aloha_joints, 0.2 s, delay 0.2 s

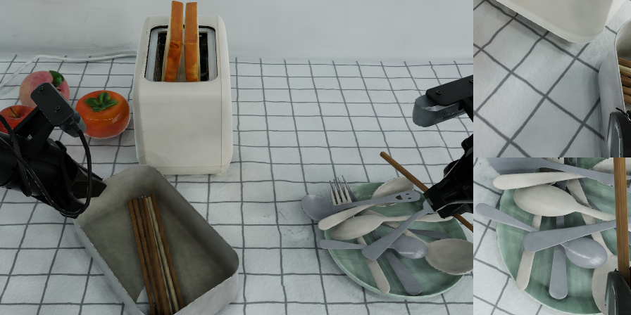R joints 8 96 -67 12 45 -24, 373 -213 118, 30 17 -94, 46 -89 -2, 5. L joints 4 115 -69 -65 39 104, 452 199 56, 41 -53 -74, -79 -61 1, 2. Camera 12 30 520, 73 -2 -68, -1 -100 2
[0.062, 2.009, -1.205, -1.132, 0.683, 1.818, 0.02, 0.132, 1.668, -1.162, 0.201, 0.788, -0.417, 0.05]

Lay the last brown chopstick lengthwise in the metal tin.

[0.062, 2.009, -1.205, -1.132, 0.683, 1.818, 0.00, 0.155, 1.639, -1.153, 0.106, 0.757, -0.179, 0.00]
